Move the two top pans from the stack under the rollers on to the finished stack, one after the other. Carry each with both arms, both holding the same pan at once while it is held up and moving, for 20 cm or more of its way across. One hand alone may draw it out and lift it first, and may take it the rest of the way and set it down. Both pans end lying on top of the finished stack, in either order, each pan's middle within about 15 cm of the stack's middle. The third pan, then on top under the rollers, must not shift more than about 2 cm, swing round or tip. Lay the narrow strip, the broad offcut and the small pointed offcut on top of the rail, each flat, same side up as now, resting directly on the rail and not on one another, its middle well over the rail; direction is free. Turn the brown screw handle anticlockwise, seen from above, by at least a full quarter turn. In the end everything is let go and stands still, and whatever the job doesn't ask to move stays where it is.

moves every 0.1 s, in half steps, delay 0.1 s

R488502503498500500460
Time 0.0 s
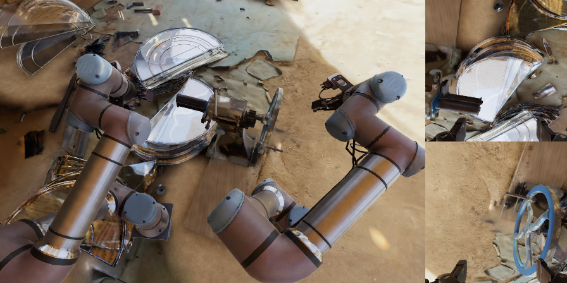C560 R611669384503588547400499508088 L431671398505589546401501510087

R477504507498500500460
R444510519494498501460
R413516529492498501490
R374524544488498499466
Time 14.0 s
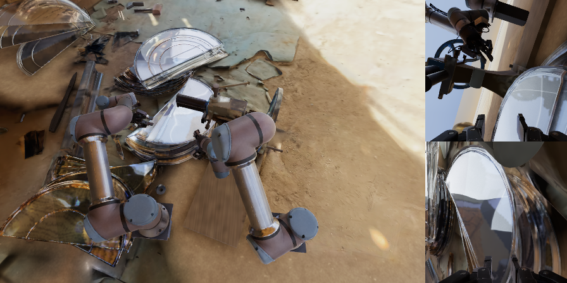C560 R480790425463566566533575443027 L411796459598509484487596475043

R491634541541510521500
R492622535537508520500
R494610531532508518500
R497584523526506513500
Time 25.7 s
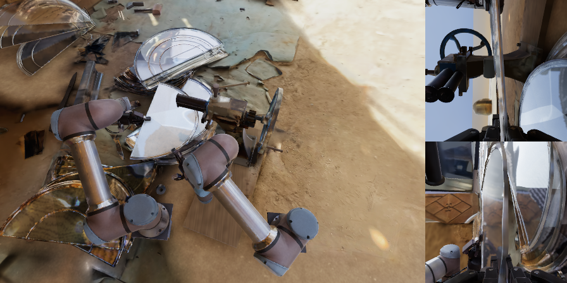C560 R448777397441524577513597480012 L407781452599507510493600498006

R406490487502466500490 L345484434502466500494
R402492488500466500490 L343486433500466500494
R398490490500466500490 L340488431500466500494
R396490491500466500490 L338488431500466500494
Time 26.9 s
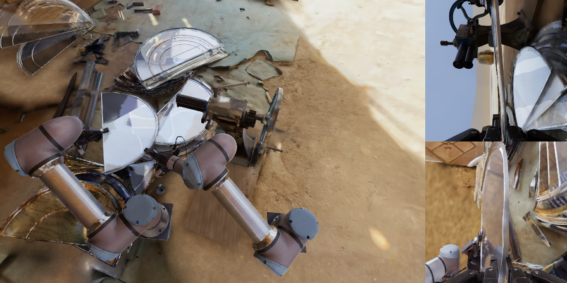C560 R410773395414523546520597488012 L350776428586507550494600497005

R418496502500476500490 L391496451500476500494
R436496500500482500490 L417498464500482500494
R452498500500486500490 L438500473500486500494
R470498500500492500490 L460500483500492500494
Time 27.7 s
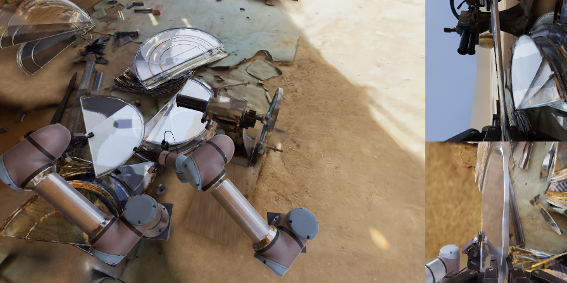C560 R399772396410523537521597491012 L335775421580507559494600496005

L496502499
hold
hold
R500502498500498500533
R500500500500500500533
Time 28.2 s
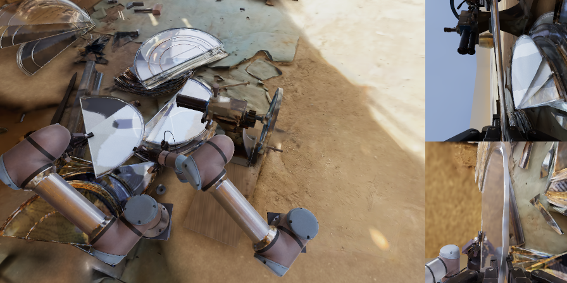C560 R398772396410523536521597491012 L335776421580507559494600496005

R500500500500500500533
R502500500500500500533
R512498497500500500526
R523496491500500500510
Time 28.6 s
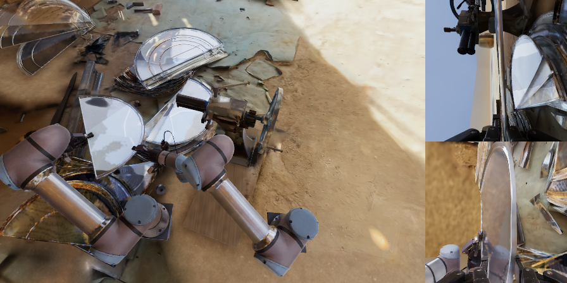C560 R398772395410523536521597491045 L335776421580507559494600496005

R552488482 L497498490498498500494
R577478472 L494498483498496500494
R603480481495506495482 L484494454498490500494
R620484491493512491483 L475486430498486500494
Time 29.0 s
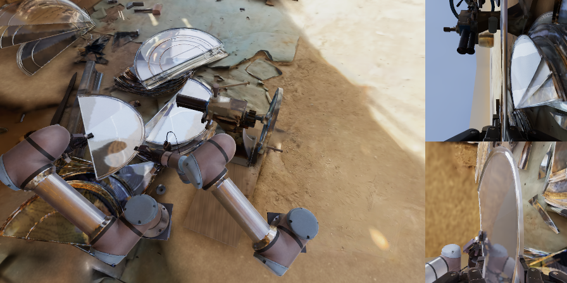C560 R405771393410523536521597491045 L334776420580507560494600495005

R631496516486522484483 L461480392496478502494
R635506536481530478490 L451478363496474502494
R640514553479536474492 L442474336497468504494
R641520563474540471500 L435474318495466505494
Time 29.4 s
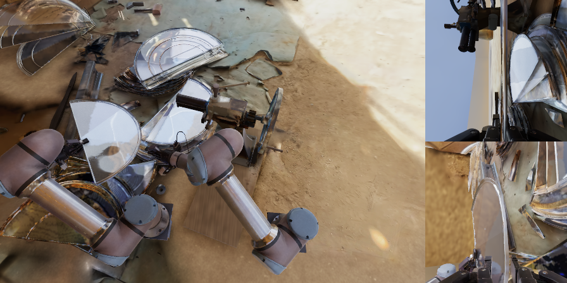C560 R420771395415532543527595483027 L329774406574509567494600494005

R641522569474542471500 L436474308495464505494
R644524571474544469500 L438476302495462505494
R644524571474544469500 L445480299493462505494
R644524571474544469500 L451484296493462505494
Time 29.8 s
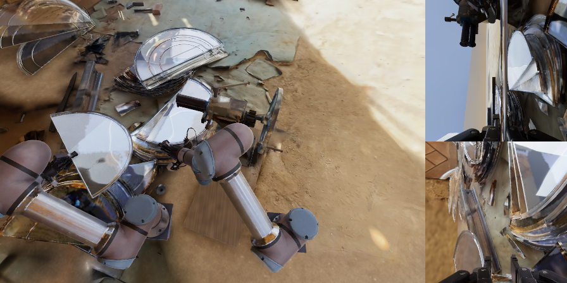C560 R437774404429547552534588468027 L321772383562511577493599491005

R644526571474544469500 L461490295493462505494
R644526571474544471500 L469496294492462503494
R641524569474542471500 L481502293492460503494
R639524568474542471500 L491508292490460503494
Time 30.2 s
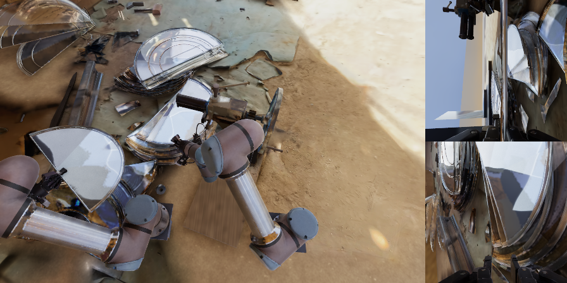C560 R454777413446561558537579452027 L316771359549515586493599487005

R624520559477538475500 L501514290490460503494
R611518553479534476500 L508518289489460505494
R585514540484526482500 L511526297489460505494
R564510530488520485500 L514532305489462505494
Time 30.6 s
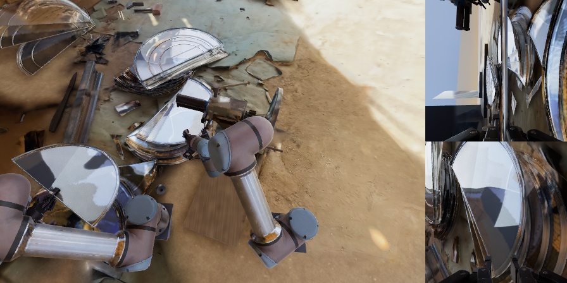C560 R468779420462571559537570439027 L316773334534519592494598482005

R543506519493512491500 L513542329486468504494
R526502511495508495500 L512550349484472504494
R513500506 L510562382482478504494
R506498503 L507572406480484504494
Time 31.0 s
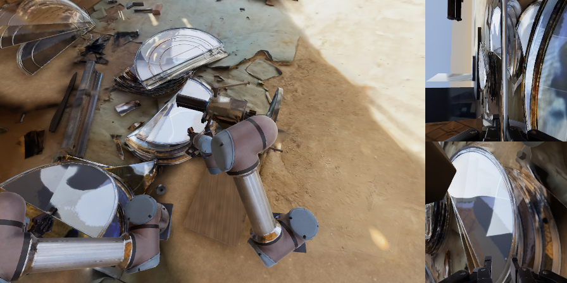C560 R473780422467574558536567435027 L317778313520525595495597475005

R504498501 L506586435478490505494
L503594455476494503494
L502594469476496503494
L501592478478498503494
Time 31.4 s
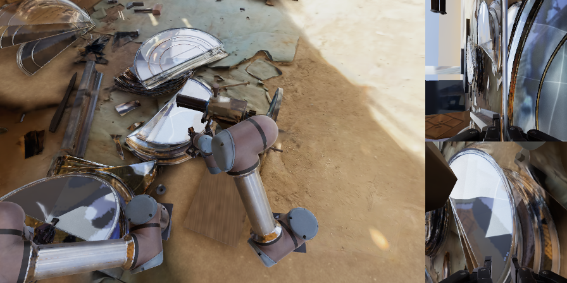C560 R473780422468575558536567435027 L317788306516534593494594466005

L500582484480498502494
L500572486484500502494
L503556490486500502494
L503542494490500501493
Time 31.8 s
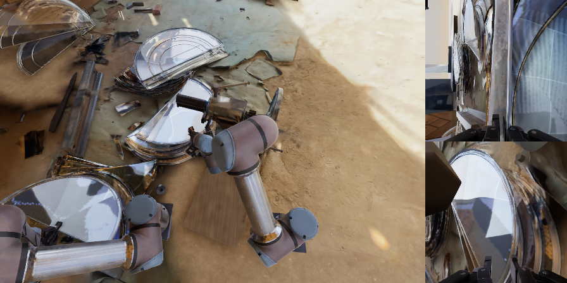C560 R474780422468575558536567435027 L317797304515541590493591459008

L503528496494500501492
L504518498496500499491
L504510500498502498490
L504506500498502498490
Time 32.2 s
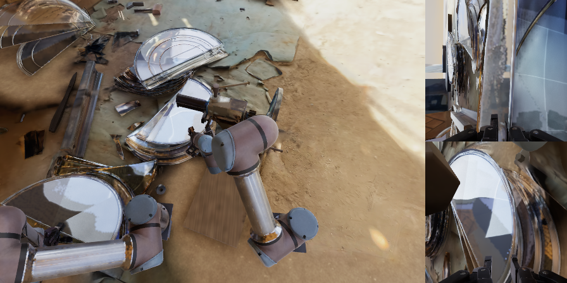C560 R474780422468575558536567435027 L317800303514543589493590457010

L504504500
L504504500
L504504500
L502502502
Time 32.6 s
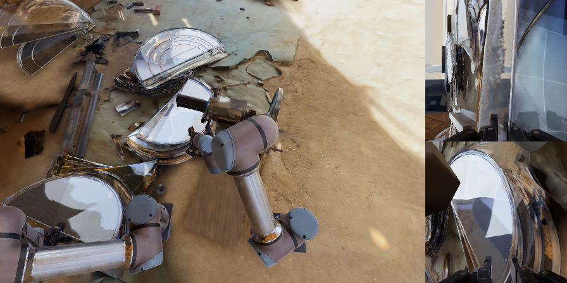C560 R474780422468575558536567435027 L317801303515544589493590457011

L502502502
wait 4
L500500500
L500502500
L500504500
L498506498
L498508498
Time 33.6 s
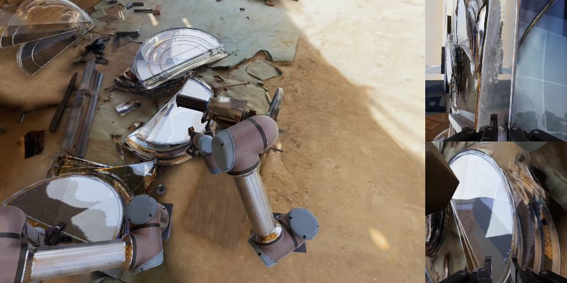C560 R474780422468575558536567435027 L317801303515544589493590457011

L498508498
L498508498
L498508498
L498506498
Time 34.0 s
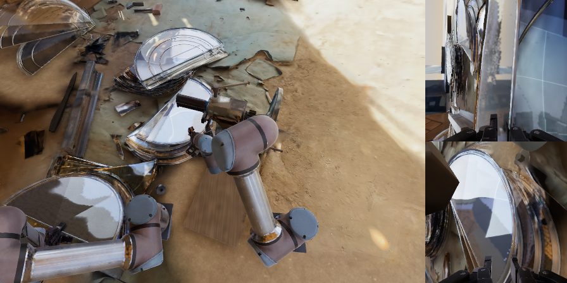C560 R474780422468575558536567435027 L317803303515544589493590457011

L498506498
L498506498
L498506498
L498506498
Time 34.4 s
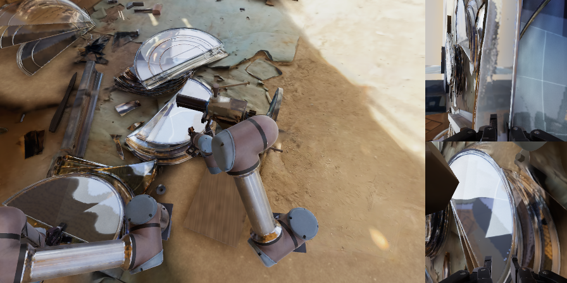C560 R474780422468575558536567435027 L317803303515544589493590457012

L498508498
L498508498
L498508498
L498508498
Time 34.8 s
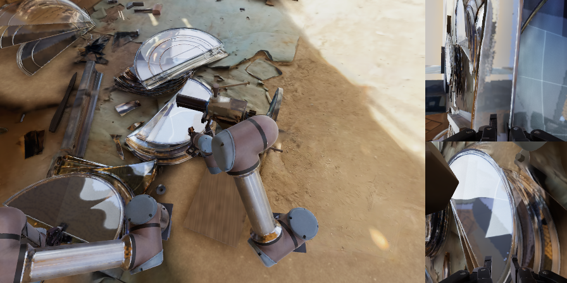C560 R474780422468575558536567435027 L317804303515544589493590457012

L498506498
L498506498
L498506498
L498506498
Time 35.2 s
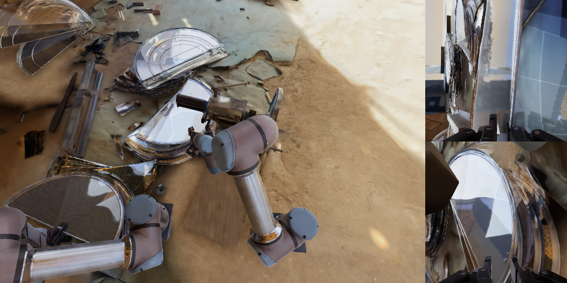C560 R474780422468575558536567435027 L317805303515544589493590457013

L498508498
L498508498
L498508498
L498508498
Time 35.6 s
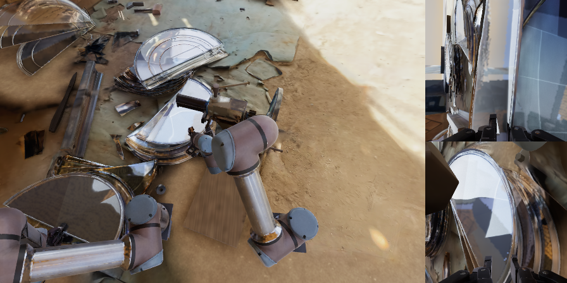C560 R474780422468575558536567435027 L317806303515544589493590457013

L498508498
L500500500
L500500500
L500496500
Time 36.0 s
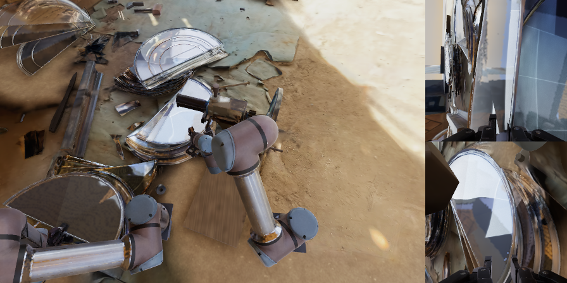C560 R474780422468575558536567435027 L317806304515544589493590457014

L502494500
L502494498
L500494498
L500494498
L500496498
L500496498
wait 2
L500492498500500500514
L500488498500500500512
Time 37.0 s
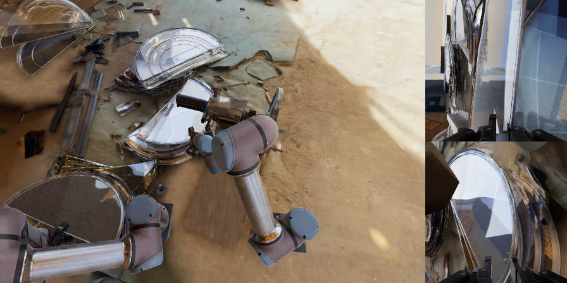C560 R474780422468575558536567435027 L318806304515544589493590457014

L497488488500500500512
L495490478500500500512
L490492453500500500508
L483492430
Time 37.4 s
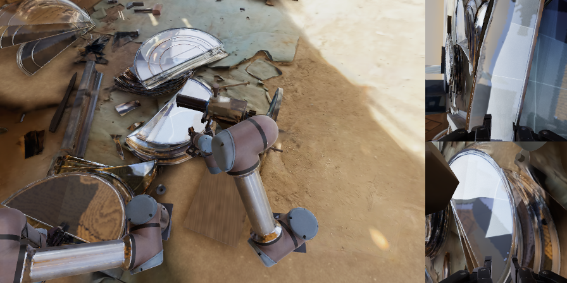C560 R474780422468575558536567435027 L318805302516544589494590457026

L482480416
L481468408
L485418429
L490370449
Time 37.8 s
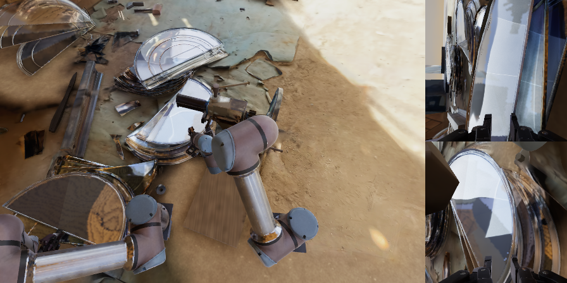C560 R474780422468575558536567435027 L316803293516543589494590457026

L495342491500506502518
L503332526502512500518
L512356583502524498518
L522384630503534494518
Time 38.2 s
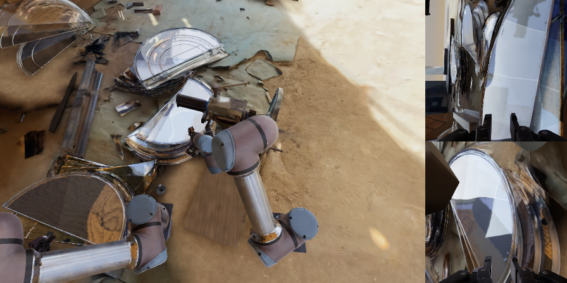C560 R474780422468575558536567435027 L316785292518543588493590457037

L529418674505544491506
L535442701507552489500
L539456721507556489500
L540464731507558489500
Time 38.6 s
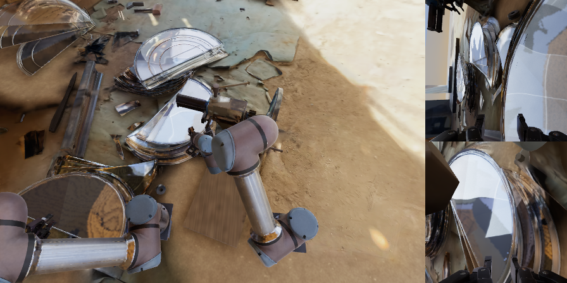C560 R474780422468575558536567435027 L319776313537540584490591461043

L541468735507560489500
L541470737507560489500
L545474736506560487500
L549480734506558487500
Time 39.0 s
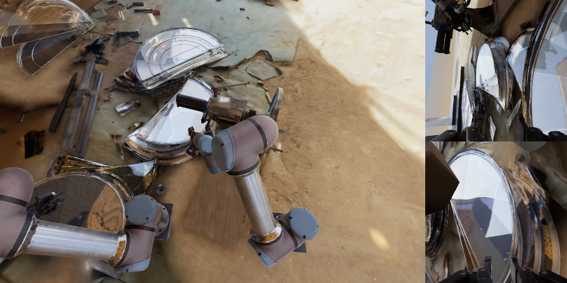C560 R474780422468575558536567435027 L324772341558536573485593467043

L556484729506558487500
L562490724506556487500
L571496719504556487500
L579502714504554487500
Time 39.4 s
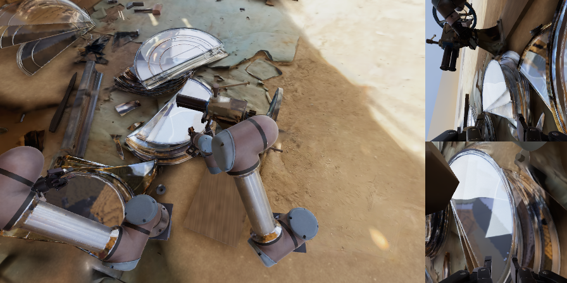C560 R474780422468575558536567435027 L331771369576530558483595473043

L588508707502552486500
L595514700500550486500
R498508502502500502500 L604520693498548486500
R499516504504500503500 L612526688499546488500
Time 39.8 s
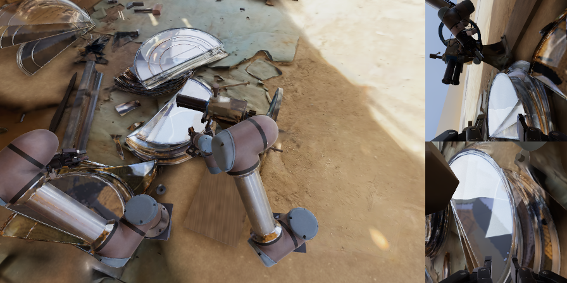C560 R474780422468574558536567435027 L341772393588525540483596477043

R495536509511502507500 L621532681497546488500
R494556513517504508500 L628538674497544488500
R492572517522506511500 L637546667495542489500
R492584519526506511500 L645552662495540489500
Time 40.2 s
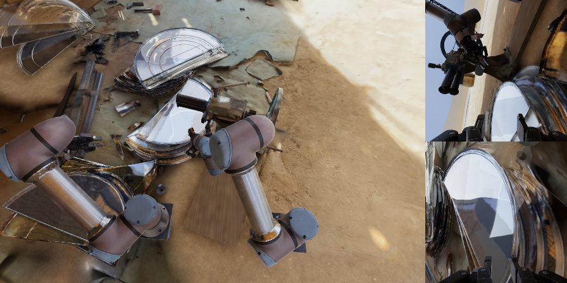C560 R473785423466570562533571438027 L356777415595521522484596478043

R491590521526506513500 L652556657495538489500
R491594521528506513500 L656558654493538489500
R491594521528506515500 L658560652493538489500
R491596521528508515500 L660562652493538489500
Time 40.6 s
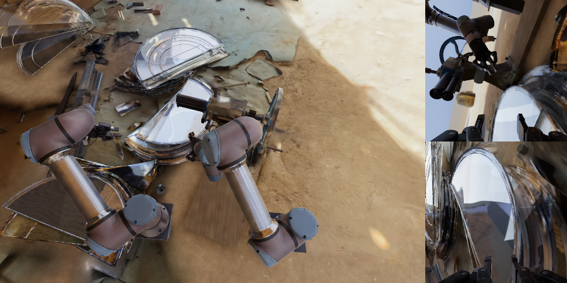C560 R472795426464561571528579446027 L374784433598517505485596478043

R492594519528508515500 L657562648493538489500
R492594519528508513500 L657560646493536489500
R494586517526506511500 L641554632493532491500
R494578515522506511500 L627548617493530493500
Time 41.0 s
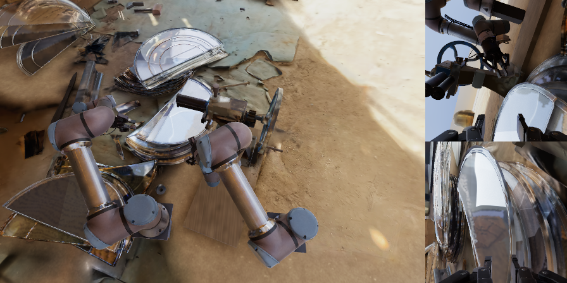C560 R471806429464550578522587455027 L392791451599512489486596477043

R495560511517504508500 L599536589495522495500
R497546508513504506500 L575528567497518494500
R499530504509502505500 L548516543498510496500
R498518502 L527508525500506498500
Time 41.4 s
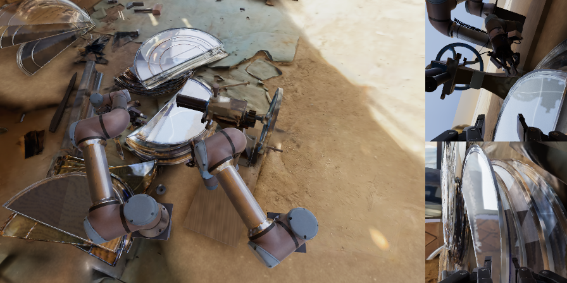C560 R470813431463543582518590461027 L403796462598509480486596476043

R500510500 L516504514
R500506500 L507500507
R500504498 L505498505
R500504498 L502498504
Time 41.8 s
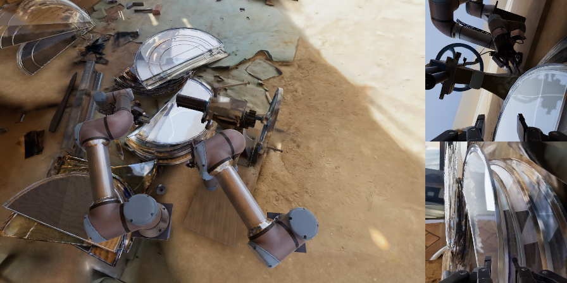C560 R470814431463542583517591462027 L405796463597509479486596476043

hold
hold
hold
hold
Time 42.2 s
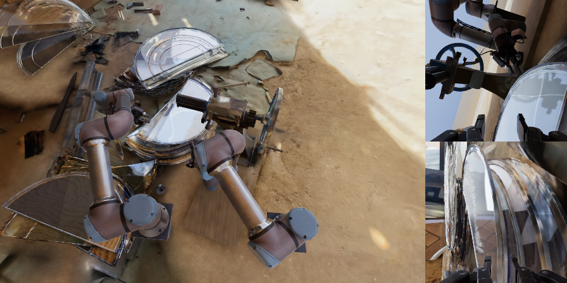C560 R470814430463542583517591462027 L405796464597509479486596476043

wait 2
R499504504
R497508508
R494516517498500498500
R491522523
R490522529
R488518534
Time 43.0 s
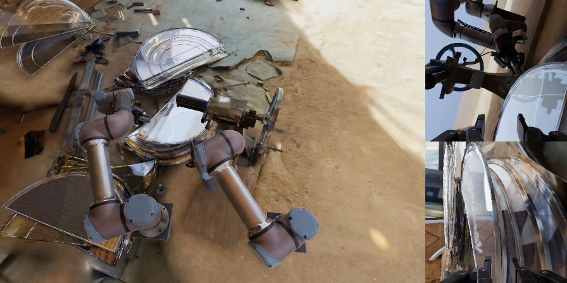C560 R469816432463542583517591461027 L405796464597509479486596476043

R486512534
R486508536
R486504534
R486504534
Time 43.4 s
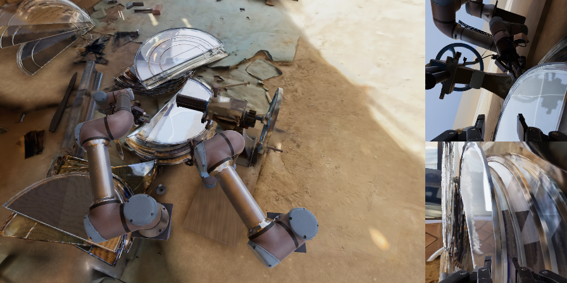C560 R467817437464543583517590461027 L406796463597509479486596476043

R487502528
R491502523
R494502515
R497500508
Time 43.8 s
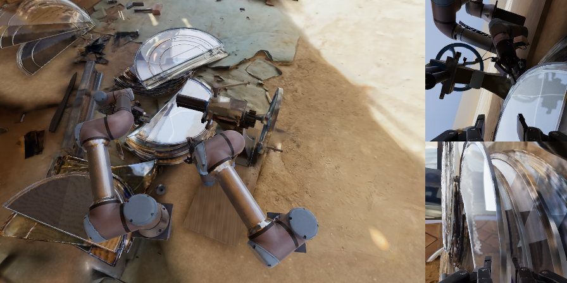C560 R466818440464543583517590461027 L405796463597509479486596476043

R499500506
hold
hold
hold
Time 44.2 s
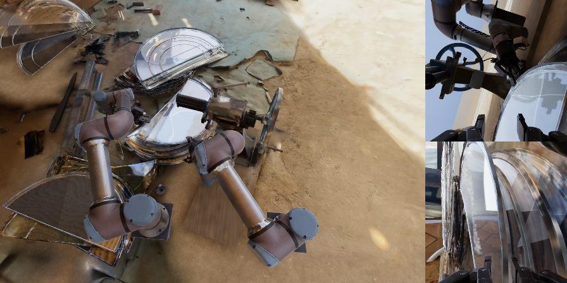C560 R466818440463543583517590461027 L405796463597509479486596476043

hold
R500500498500502500474
R500500498500502500474
R500500498500502500474
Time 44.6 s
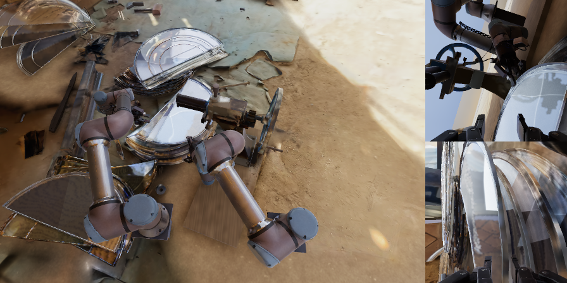C560 R466818441464543583517590461027 L405796463597509479486596476043

hold
R500500500500500500484
R500500500500500500489
R500500500500500500489
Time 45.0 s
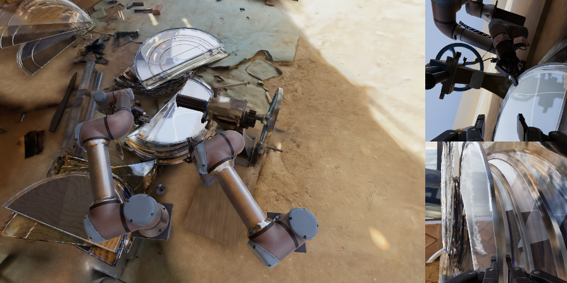C560 R466818440464543583517590461012 L405796463597509479486596476043

R500500500500500500489
R500496500
R500492498
R497480494
R497468490
R494452483
R491442475
R485436460500500502490
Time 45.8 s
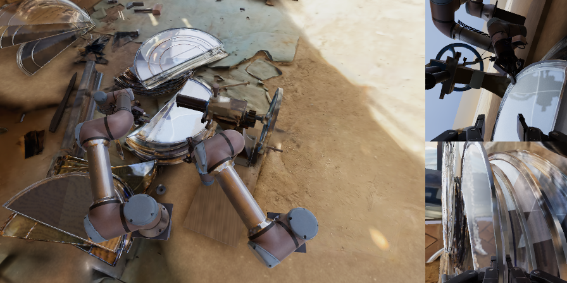C560 R465814439464543583517590460012 L405796463597509479486596476043

R481434444499502504490
R475432427499502508490
R471432413497504510490
R468434403497504510490
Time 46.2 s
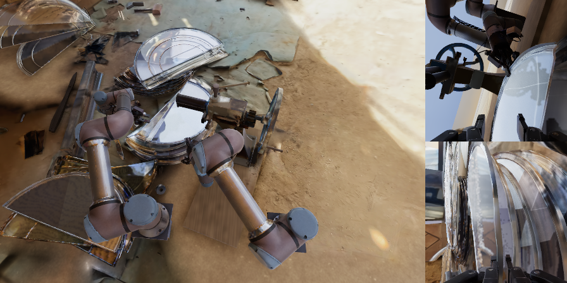C560 R463807432464543583515590460012 L405796463597509479486596476043

R465434397497506510490
R465436393497506510490
R465436393496506513490
R465436393496504513490
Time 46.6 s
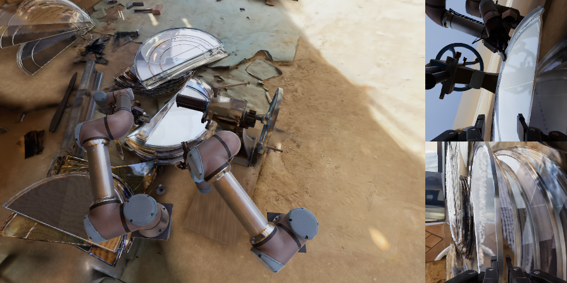C560 R459800419464543583510590458012 L405796463597509479486596476043

R465436393496504513490
R466438399497504510490
R468442405497504510490
R474450419497504508490
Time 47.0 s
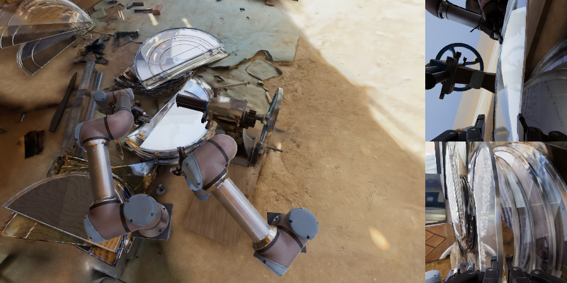C560 R454792407464543583505590456012 L405796463597509479486596476043

R477458430497504508490
R484466448499502506490
R487474461
R491482475
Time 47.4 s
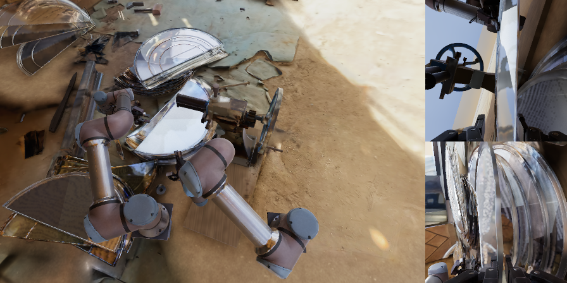C560 R452788399463542583502589455012 L405796463597509479486596476043

R494488485
R497492492
R498494496
hold
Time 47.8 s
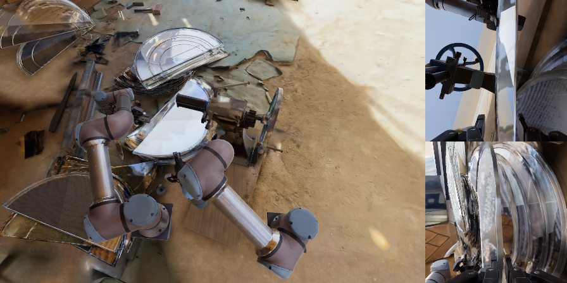C560 R451787397463542583501589455012 L405796463597509479486596476043

hold
hold
hold
hold
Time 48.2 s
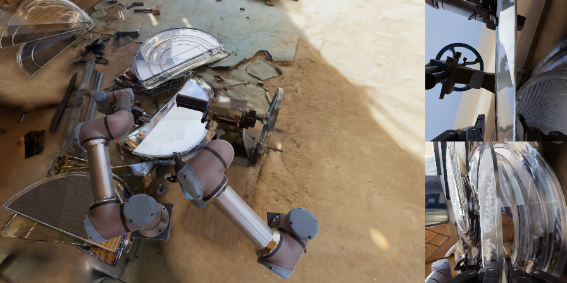C560 R451786397463542583501590455012 L405796463597509479486596476043

hold
L508508497
L516514496
L533528490
L551538488
L561542485
L569540484
